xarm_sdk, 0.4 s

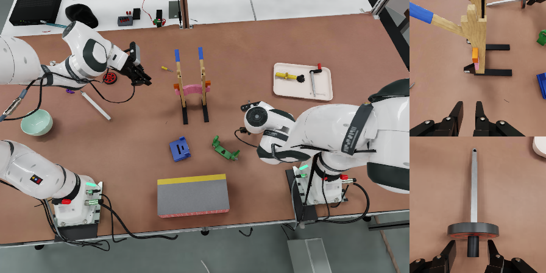R 217 -285 49, 31 -22 -92, 5 -97 24, 47. L 409 187 221, 5 -52 -85, -100 -7 -2, 21. Camera -264 -18 1050, 42 -2 -91, -8 -100 -1
right.set_servo_cartesian([216.6, -284.8, 48.6, 165.2, -17.1, 7.3])
right.set_gripper_position(454)
left.set_servo_cartesian([408.9, 186.9, 221.3, -179.0, -31.3, -86.7])
left.set_gripper_position(198)

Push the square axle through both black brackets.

right.set_servo_cartesian([216.8, -286.8, 48.5, 165.4, -17.4, 6.7])
right.set_gripper_position(75)
left.set_servo_cartesian([409.1, 186.8, 222.0, -179.0, -31.3, -86.9])
